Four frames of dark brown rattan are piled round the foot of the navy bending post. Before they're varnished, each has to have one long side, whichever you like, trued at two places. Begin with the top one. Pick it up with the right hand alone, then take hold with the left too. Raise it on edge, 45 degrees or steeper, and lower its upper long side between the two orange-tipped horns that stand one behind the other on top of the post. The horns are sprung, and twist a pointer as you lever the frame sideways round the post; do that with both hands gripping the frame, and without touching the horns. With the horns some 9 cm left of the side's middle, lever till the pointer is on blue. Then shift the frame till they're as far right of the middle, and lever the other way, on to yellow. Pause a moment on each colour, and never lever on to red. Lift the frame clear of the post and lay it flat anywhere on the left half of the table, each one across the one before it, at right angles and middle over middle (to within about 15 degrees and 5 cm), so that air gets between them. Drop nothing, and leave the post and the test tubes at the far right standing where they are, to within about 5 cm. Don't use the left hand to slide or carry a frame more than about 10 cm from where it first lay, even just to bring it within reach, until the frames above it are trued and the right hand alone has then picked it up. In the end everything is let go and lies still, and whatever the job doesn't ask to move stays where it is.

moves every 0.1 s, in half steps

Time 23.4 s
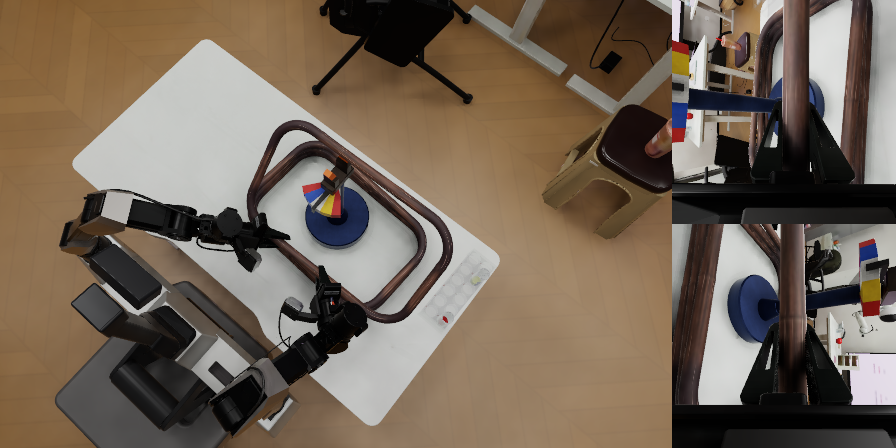C572 R490809321480532593529412537020 L471812339588547498458575449019

R499508485500500500490 L498506481
R499506485 L499504483
R499508485 L499506483
R501506484 L500506482
R499506489 L499504489
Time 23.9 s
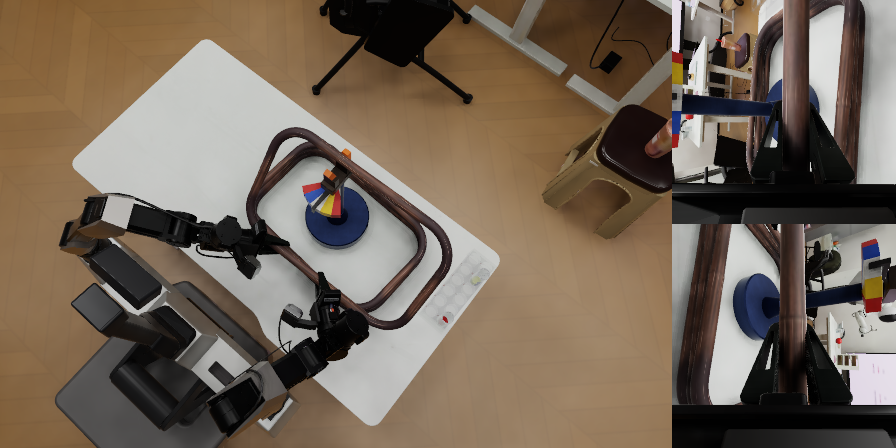C572 R490811317480532593529411537020 L471813335588547498459575449019

R500504496 L499502494
hold
hold
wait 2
R501522497 L500520496
R503544496501498502490 L499542494501498502490
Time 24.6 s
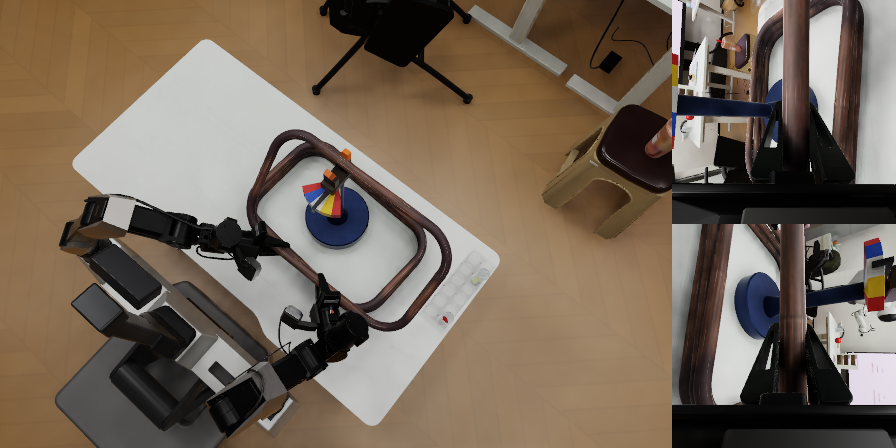C572 R490813317480532593528411536020 L471816335588547498459576449019

R501562497 L499560494
R501568497 L500568496
R499568498 L499568498
R497568499 L497566499
R486552502497508504490 L490550507500506500490
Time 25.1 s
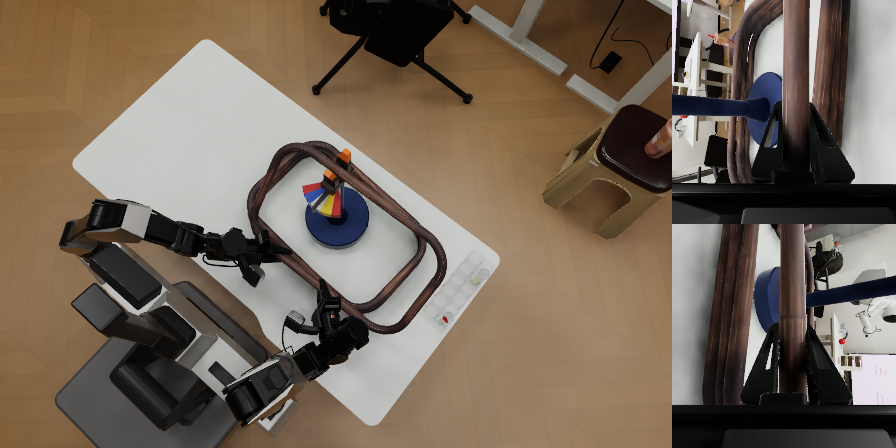C572 R491826316480531593528411536020 L471829334588547499459576449019

R475536503497514504490 L484534512500514500490
R461520505497518504490 L474522519497520504490
R453510509497520504490 L470510525499522503490
R452496516502522499490 L470500534501524502490
R451496519502522499490 L471500536501524502490
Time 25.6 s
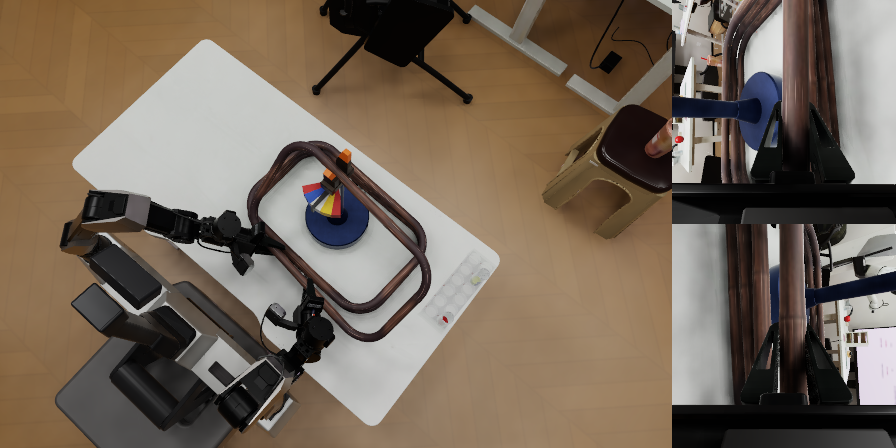C572 R482831319497533594537413532020 L466834339586548482450575457019

R452498520501522497490 L473498537500522500490
R457496520501520497490 L477498535500522500490
R459496521502518499490 L479498536500520500490
R459496521504516498490 L481496535500520500490
R463496524504518498490 L484496536502520499490
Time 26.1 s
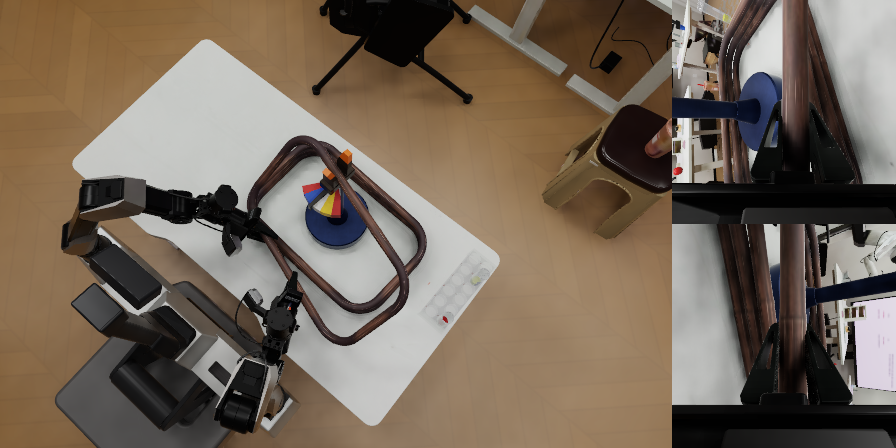C572 R473831323516533593541412524020 L460834347581548466442575467019

R463496524502518499490 L486496535502518499490
R475496516502510499490 L490498525500510500490
R479496517502508499490 L493498523500510500490
R482496517500510500490 L493498523500512500490
R480496518500510500490 L494496525499512498490
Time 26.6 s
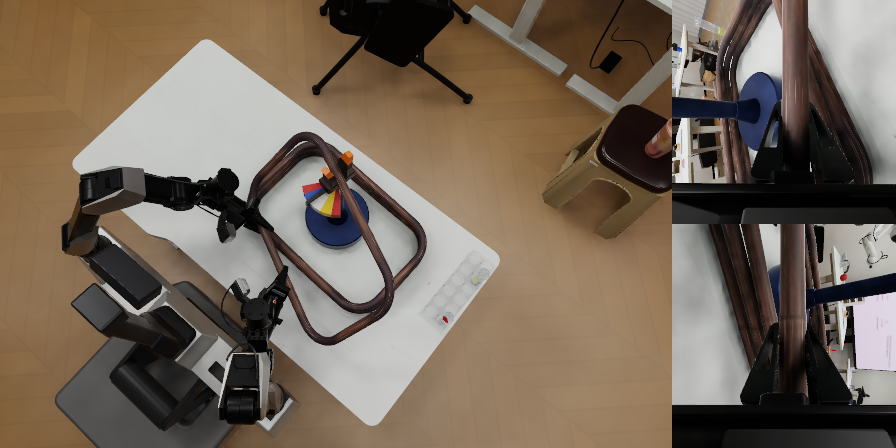C572 R467831327526533591544412520020 L458834351576548457439574474019

R485496516502508499490 L496498520501508497490
R487498515502508499490 L498498519502506499490
R489496514502508499490 L497498517500506500490
R487496515500508500490 L498498519501508497490
R489496514499508498490 L498500519499508498490
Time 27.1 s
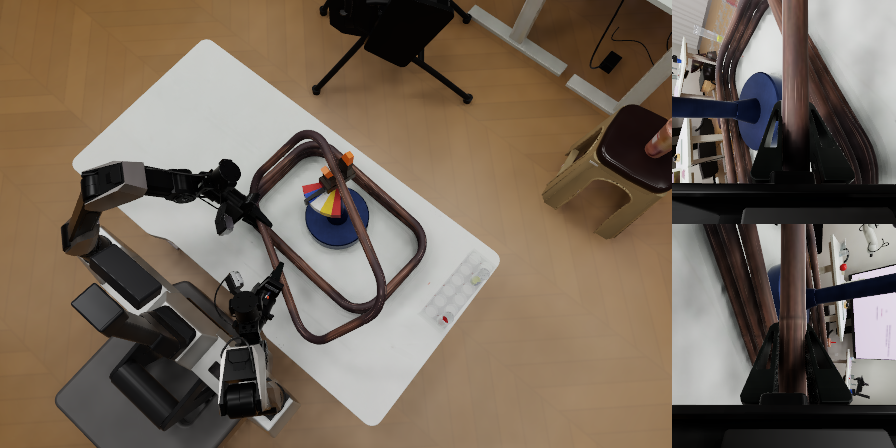C572 R465831329532533589545412517020 L456833354574548452437575478019

R491496513502506499490 L499500516500506500490
R495496509 L499500512
R496496506 L502498508
R498496505 L501500506
R498496505 L501500506
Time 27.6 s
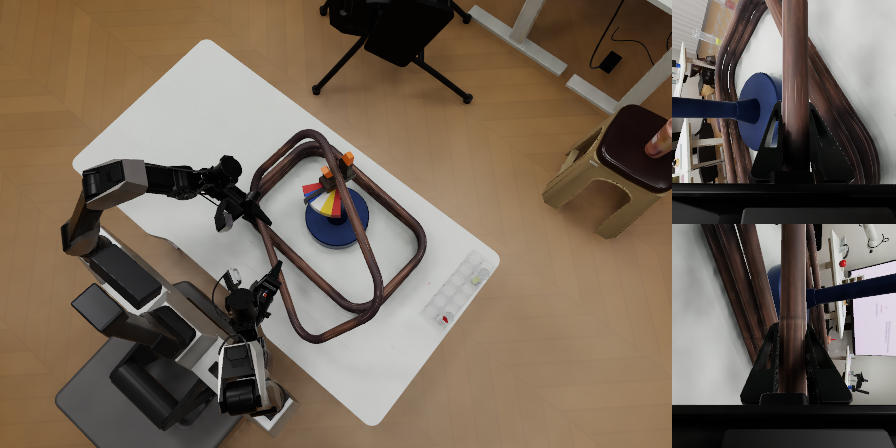C572 R464831330534533588545412516020 L456833355572548450436574479019

R498496505 L501500506
R500496504 L501500506
R499496503 L503500505
R499496503 L502498504
R499496503
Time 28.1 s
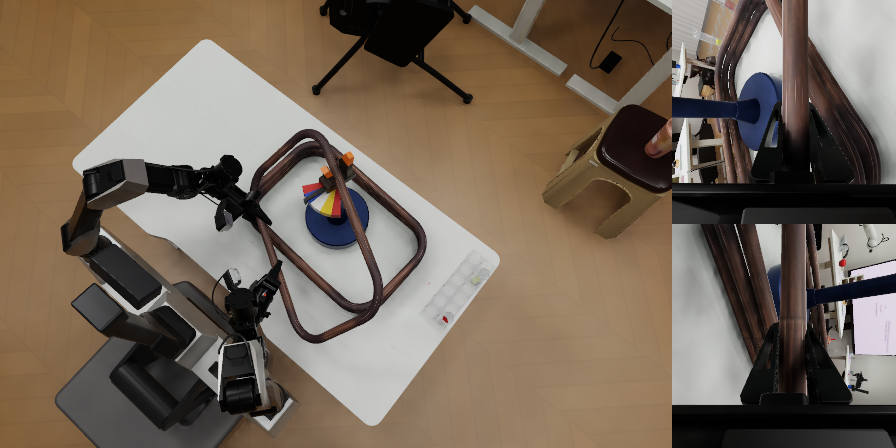C572 R464832330534533588545412516020 L456834356572548450436574479019

R499496503
R499496503
R501496502
R501496502
R501496502
R501496502
R500496500
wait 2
R513496490500492500490 L506500489502492499490
R523496478500482500490 L510500475502482499490
R537496467503474501490 L514500460502474499490
R547496463503472501490 L516500450502470499490
R549496464503474501490 L521498450501470497490
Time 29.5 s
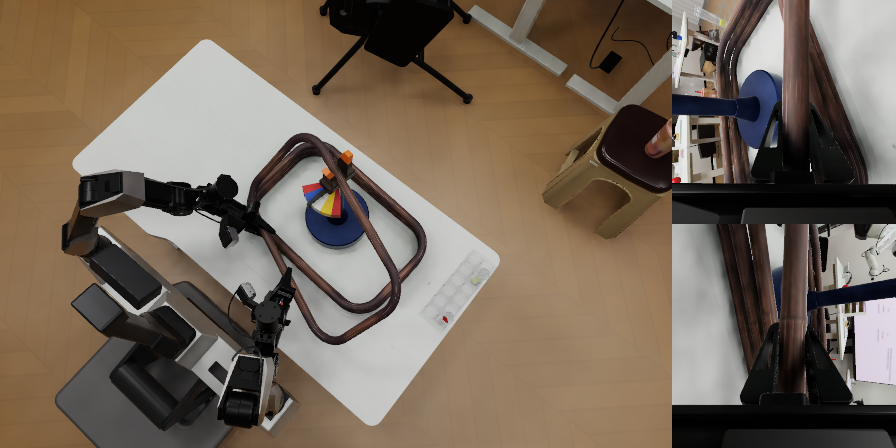C572 R471832325516534593540412525020 L459834348580548465441574468019

R550494465504474503490 L522498452501472497490
R552496469504474503490 L524498453502472499490
R554496470504474503490 L529500453502472499490
R552502480499474503490 L527504459502472499490
R548510484496472506490 L521510464501472502490
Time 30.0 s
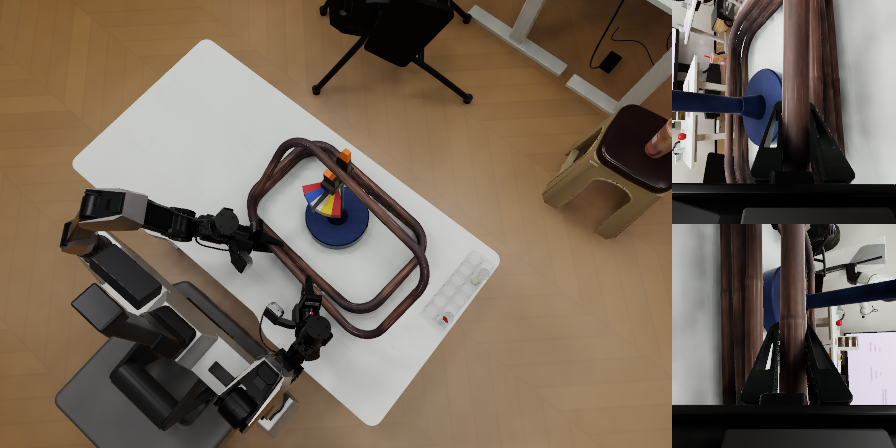C572 R483829319492530595530410531020 L466832340588546488454576454019

R511514510495476509490 L489512490502476504490
R478518533496482511490 L460512514502482504490
R445520543494488511490 L438514532501492506490
R435518544495494509490 L431514537501498506490
R443516529494496507490 L442514527
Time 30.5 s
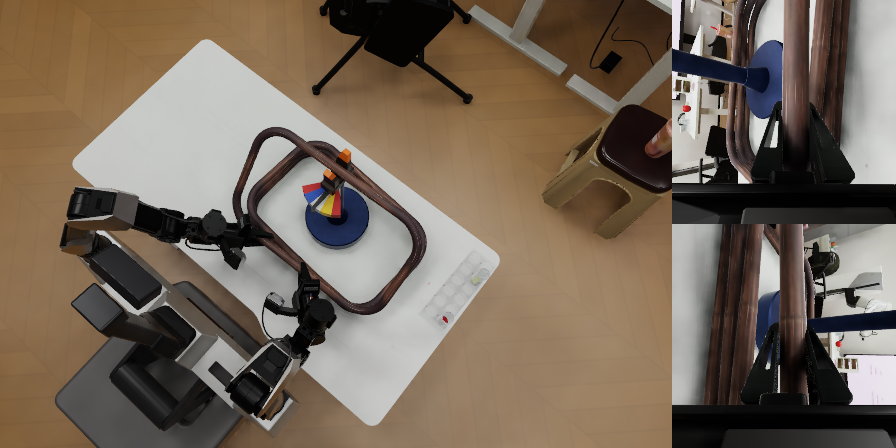C572 R477829329481529594527410534020 L458832347589546500461577449019

R442518527494496507490 L442514527
R437518534494496507490 L438514532500500504490
R443518529494496507490 L442514527
R449516524494496507490 L449514524
R456516523496498506490 L455510521
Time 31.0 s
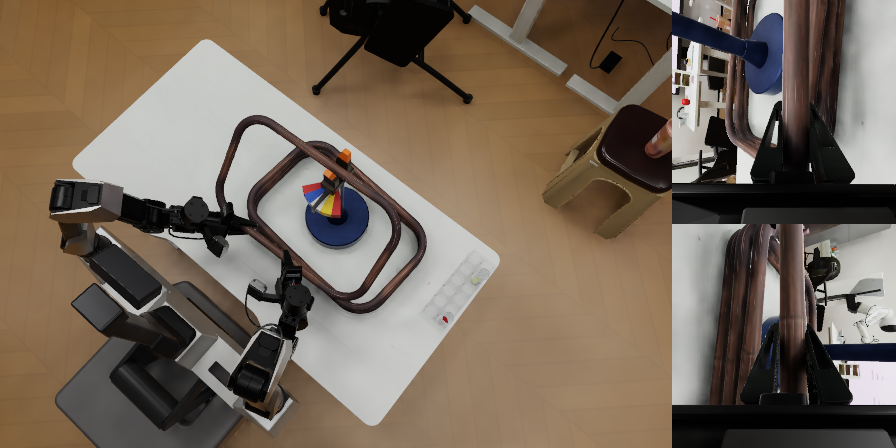C572 R466830337480529594527410534020 L447833355589546501461577449019

R457516522496498506490 L456512519
R464514517495498504490 L462510513500502504490
R475512507495498504490 L472510506
R478512506495498504490 L476508505
R480514505495500504490 L479508503
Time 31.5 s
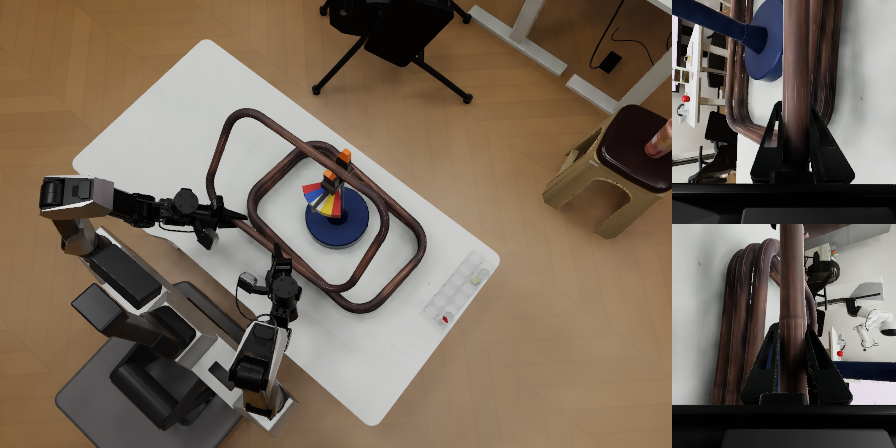C572 R460830341479529593527410534020 L440833359588547502461577449019

R480512505495500504490 L479510503
R482512504495498504490 L480510500500500504490
R484512503495498504490 L480508500
R484512503495500504490 L480508500
R486512502495500504490 L484510499
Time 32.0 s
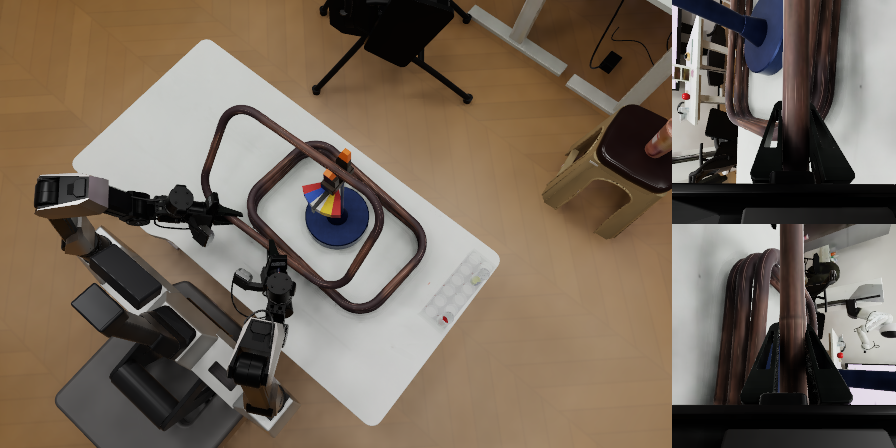C572 R457830344479528593527410534020 L437833361588547502461577449019

R490512498495500504490 L488510497
R494512496495500503490 L493508494
R496512495495500503490 L495508494
R496512495495500503490 L494508492
R497512493495500504490 L494508492
R497512493495500504490 L495508494
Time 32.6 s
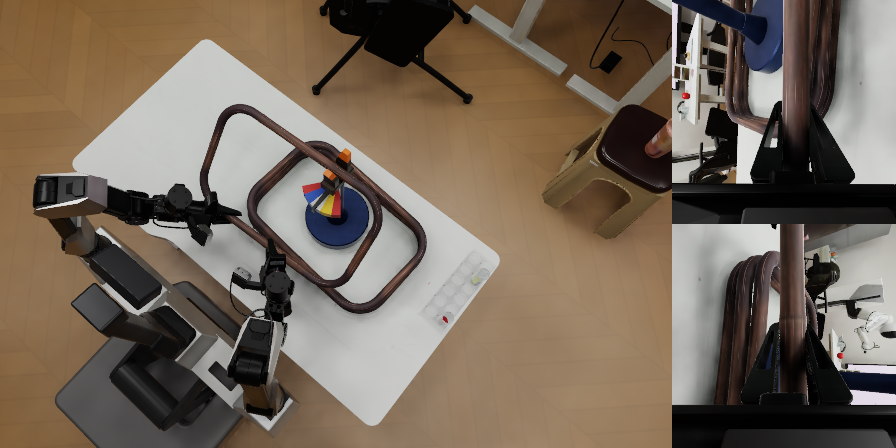C572 R457831344479529593528410534020 L437833361588547502460576449019

R497512495495500503490 L496506495
R498510496 L498504496
R500508496 L498502496
R501506497
R501504497
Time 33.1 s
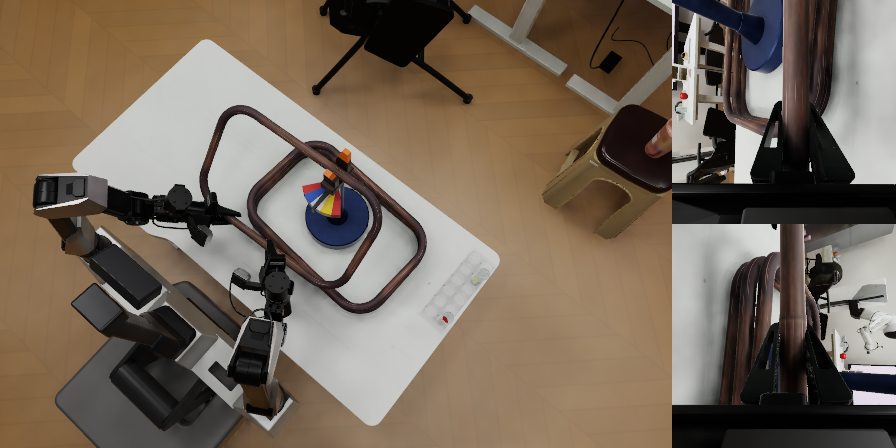C572 R456831344478530593528411535020 L436834361588548502460576449019

R501504497
hold
hold
R506500484499492498490 L501500479501492497490
R512500470497482499490 L505500458498484496490
R522498458499476498490 L510500438498478496490
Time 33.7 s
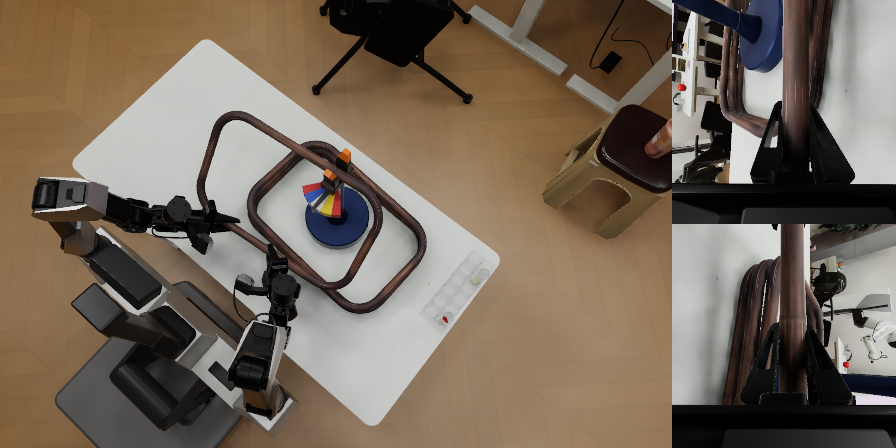C572 R457832341472531591526411538020 L436834357588548507463575446019

R532496456499474498490 L517498432501474497490
R538496458499474498490 L523498432501474497490
R541494461502476499490 L527496434502476499490
R542496467502478499490 L529496440500476500490
R539496471500478500490 L532496445501478497490
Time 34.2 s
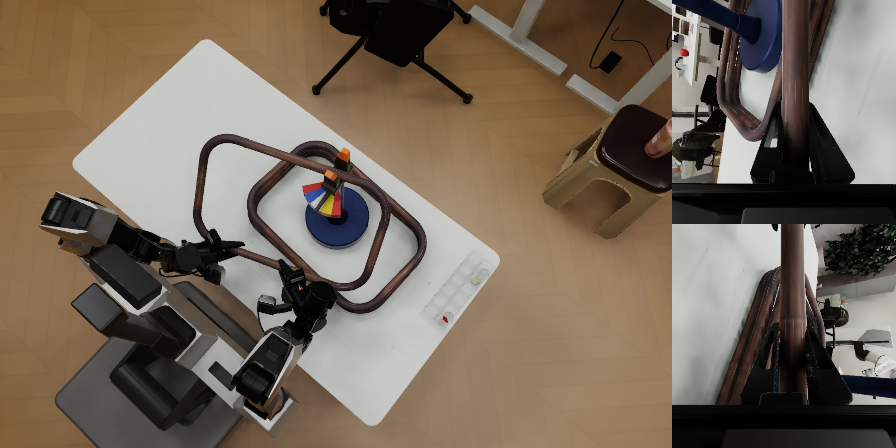C572 R465832329449532580514411544020 L441834340583547528478576438019

R538496478500482500490 L532496454501480497490
R534496484501484502490 L527498463502482499490
R521496492501492502490 L518496478500490500490
R520496495501494502490 L518496483500492500490
R519494493503492501490 L518496483499490498490
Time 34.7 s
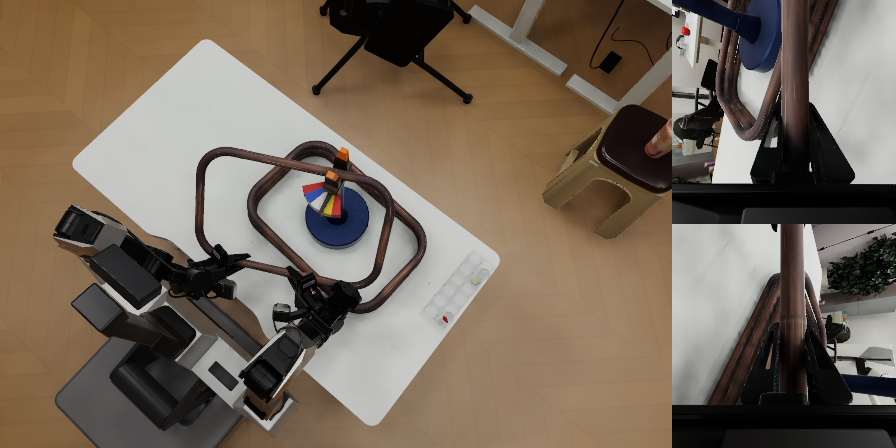C572 R470832325441532574509411546020 L445835333579548539485576437019

R518496496501494502490 L517496485501492497490
R516494497501494502490 L516496486501494497490
R516494497501494502490 L516494486499494498490
R516494497501494502490 L514496487499494498490
R513494500 L511494490
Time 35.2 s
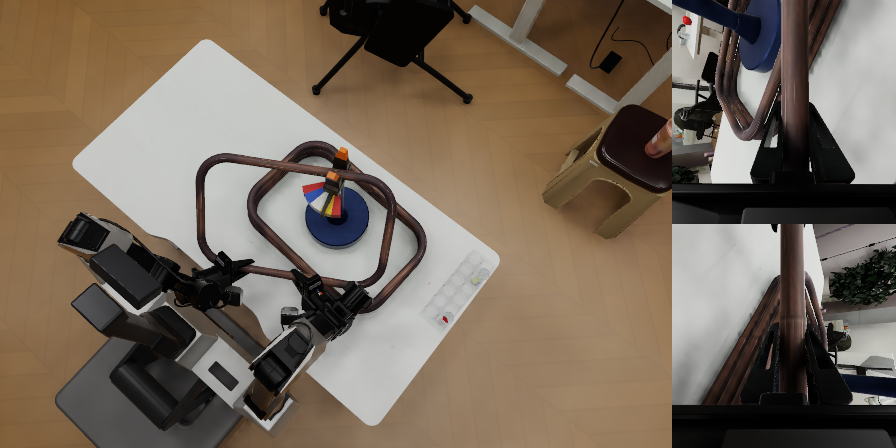C572 R472832323437533570506412547020 L447835330577548543489576436019

R513494500504496503490 L511494490501496497490
R513494500504494503490 L513494490501494497490
R515494499504496503490 L515494489499494498490
R510494502 L510494493
R508494503 L507494497
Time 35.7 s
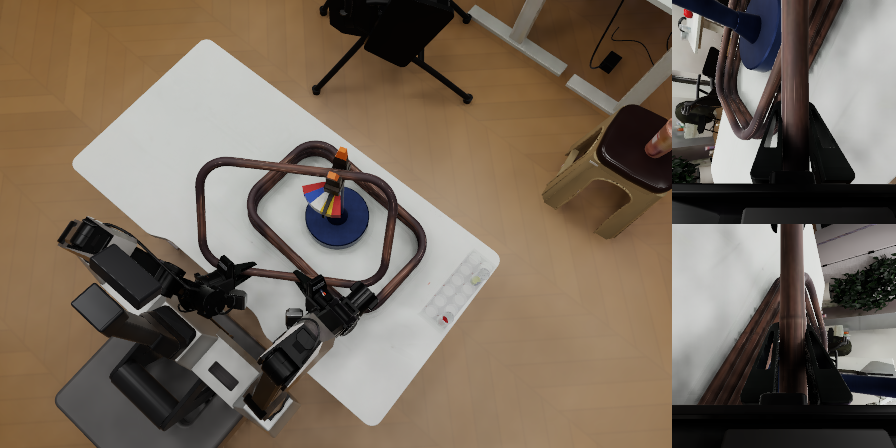C572 R474832323434532568505412547020 L448835328575548546491576436019

R506494504 L505494497
R506494504 L505492497
R506494504 L505492497
R506494504 L506494499
R504492503 L504496498
R504492503 L504496498
R504494503 L504496498
R504494503 L504496498
R502494504 L502496499
R502494504 L502496499
R502492504 L502496499
R502492504 L502496499
R502494504 L502496499
R502494504 L502496499
R502492504 L502496499
R492492511503506501490 L493496512499506498490
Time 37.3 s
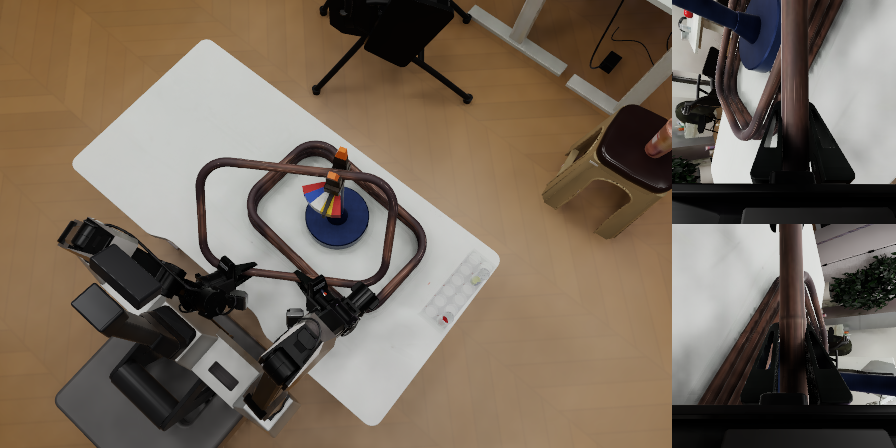C572 R474832323435532569507412548020 L449835328575547546491576436019

R481492516503512501490 L483496526499514498490
R465490523506518495490 L469492541499520498490
R456488529508522494490 L463490553499524498490
R453488536507526492490 L461492563499526498490
R451488541507532492490 L460492570499526498490
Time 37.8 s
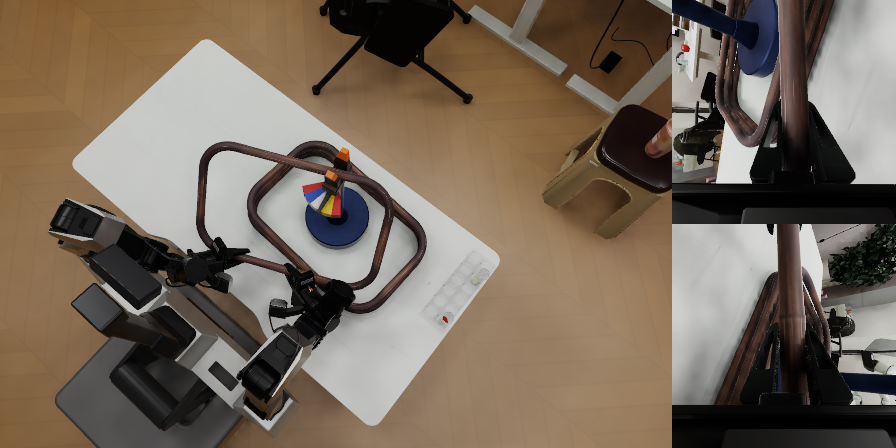C572 R467832328446532578516413547020 L443835338583547528477576439019

R451490545507536492490 L462494573500526500490
R450492548507538492490 L464496574500524500490
R453490546506534493490 L468494573498524501490
R457488545504528494490 L471496571498526501490
R467468542504524494490 L478478566498522501490
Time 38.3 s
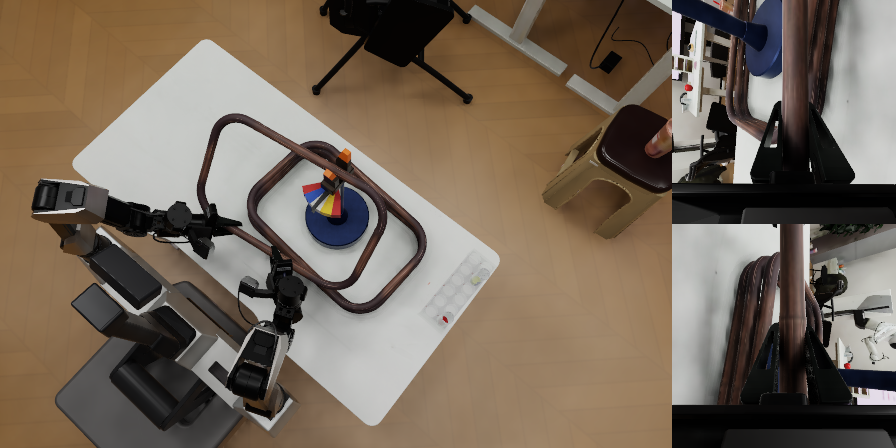C572 R459829340472532591527412539020 L437831355589546506464577447019

R472452540504520494490 L482462561501518502490
R482428533507514492490 L490438549503512501490
R490416527507510492490 L496428537502506499490
R490426520510506489490 L491438528506504495490
R484440518515504484490 L486452527511502490490
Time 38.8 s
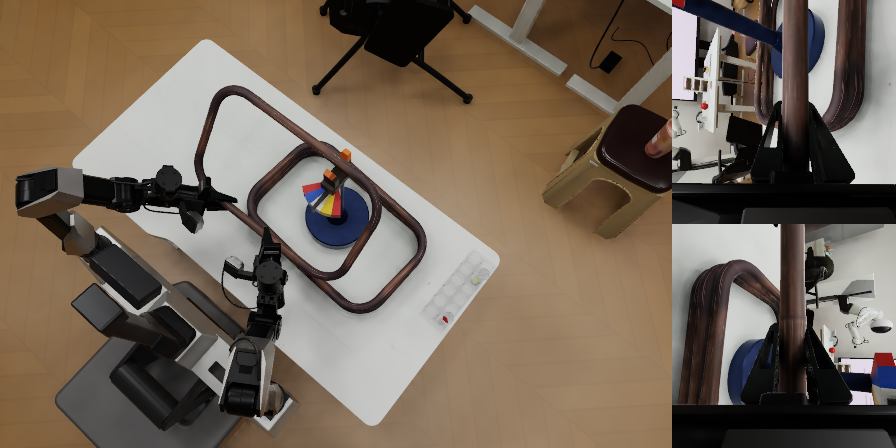C572 R456814347483528594527409532020 L437816365591542499462581455019

R472484515519500480490 L470494521516498488490
R461516512522498476490 L458526515519494484490
R444532522517494479490 L440542524514492487490
R435528535511494481490 L431540537509492491490
R455514526507496488490 L453524527505494496490
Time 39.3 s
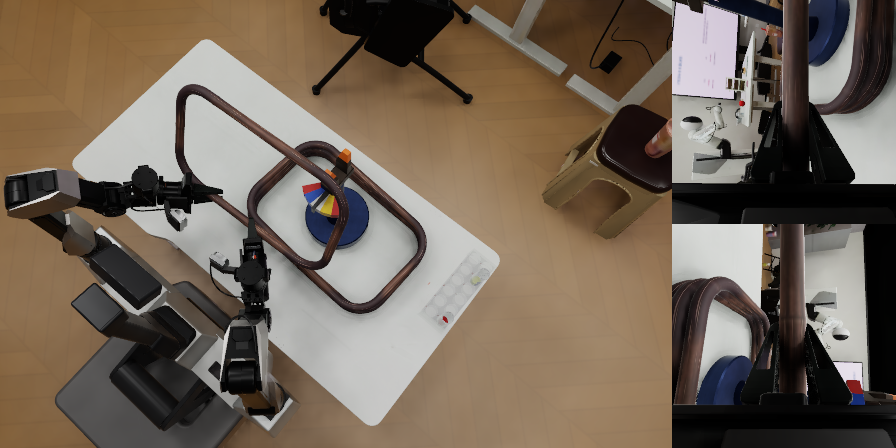C572 R446813353485513598510402515020 L427815371597525507478593470019

R456508529505496491533 L454520528500494500490
R449502537504496489533 L445514539501492497490
R452500538505496491526 L446510541501492497490
R454508539500498491507 L446502545500490496490
R452508544498500490500 L443498549500492496490
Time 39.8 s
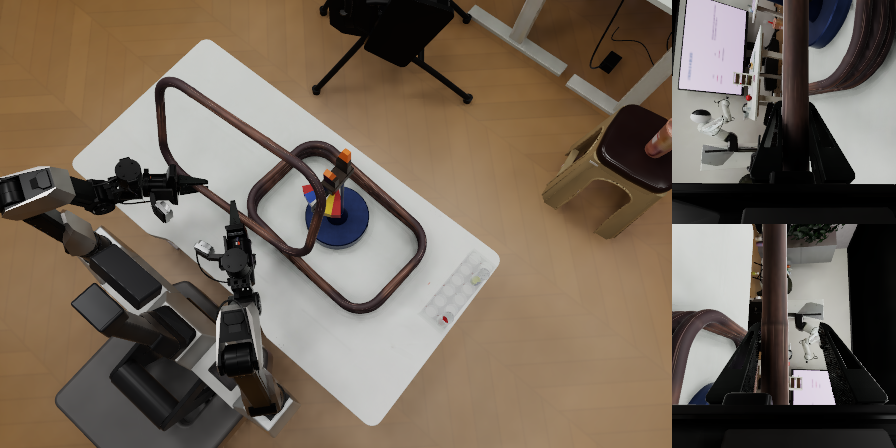C572 R435810363481508598504400509052 L417816379597521509482594472019

R454510539497498493500 L447498547500492496490
R458508529497496493500 L446498550498488496490
R462508522496496491500 L441500554498486496490
R466508518497498493500 L447498552498486496490
R477506508497494495500 L450498554499484498490
